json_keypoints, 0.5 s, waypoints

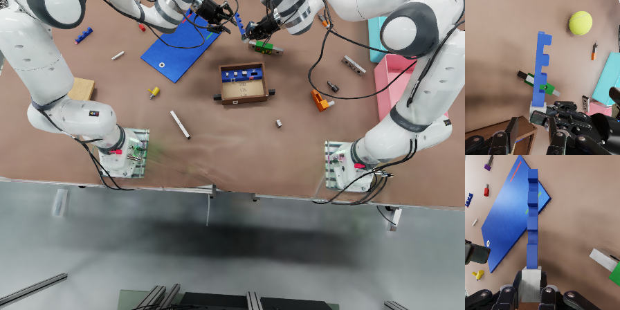R 507 -13 119, 0 73 -68, 24 -66 -71, 20. L 519 52 169, 1 -73 -68, 35 -64 69, 38. Camera -246 9 1035, 22 1 -98, 6 -100 0
{"right": {"points": [506.6, -101.0, 201.3, 502.1, 0.0, 133.6, 511.8, -26.7, 105.1]}, "left": {"points": [517.4, 140.0, 250.9, 528.5, 34.0, 188.8, 508.6, 70.7, 149.2]}}

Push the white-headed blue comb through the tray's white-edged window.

{"right": {"points": [493.6, -99.2, 281.4, 492.8, -6.4, 204.6, 497.7, -20.3, 190.5]}, "left": {"points": [434.6, 165.0, 260.2, 458.3, 63.7, 193.7, 419.8, 92.8, 161.1]}}
